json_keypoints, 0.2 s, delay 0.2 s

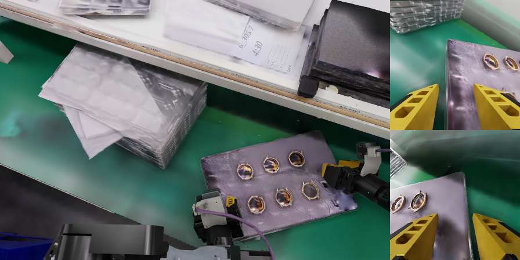R 448 -276 21, 52 61 -60, 56 -77 -30, 56. L 234 -10 21, 78 28 -56, 50 -82 28, 55. Camera 103 -1 697, 41 16 -90, 37 -93 0
{"right": {"points": [385.1, -348.7, 92.7, 427.0, -246.2, 32.8, 469.1, -305.0, 9.8]}, "left": {"points": [140.4, -43.8, 87.6, 252.6, -40.5, 31.0, 215.3, 21.2, 10.4]}}

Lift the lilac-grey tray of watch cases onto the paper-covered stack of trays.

{"right": {"points": [371.5, -325.4, 85.1, 406.0, -217.9, 29.6, 447.0, -273.0, -0.8]}, "left": {"points": [151.5, -66.7, 97.1, 267.0, -72.0, 47.7, 231.8, -14.0, 16.0]}}
